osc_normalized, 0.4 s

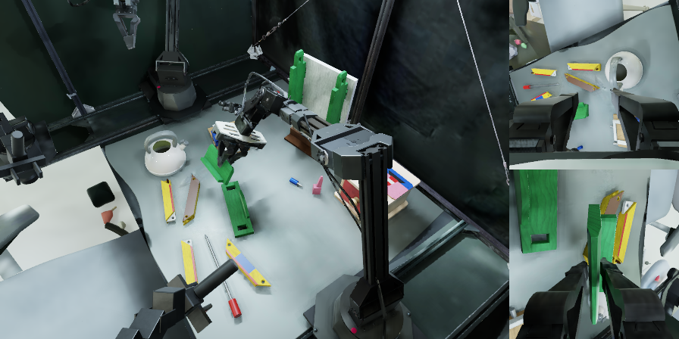R -59 17 127, -57 14 -81, -80 14 58, 10. L -143 295 367, -33 -36 -87, 28 84 -45, 34. Camera -311 -529 794, 35 55 -76, 84 -55 -1

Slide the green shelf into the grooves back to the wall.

[0.026, -0.095, 0.282, 0.207, 0.389, -0.051, 1.00, 0.002, 0.000, 0.000, 0.000, 0.000, 0.000, -0.10]
